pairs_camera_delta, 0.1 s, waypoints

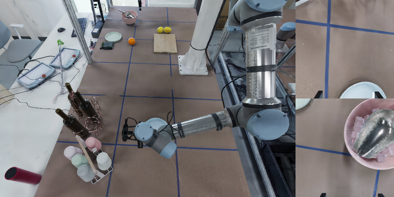R -88 -1017 1727, 1 64 77, -11 -77 63, 88. L -47 224 927, -10 29 95, 3 -96 29, 87. Camera 1004, 0 -58 -81

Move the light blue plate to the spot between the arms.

L: position x=+67 y=+27 z=+19 rotation rx=+4.3 ry=-0.5 rz=-4.0
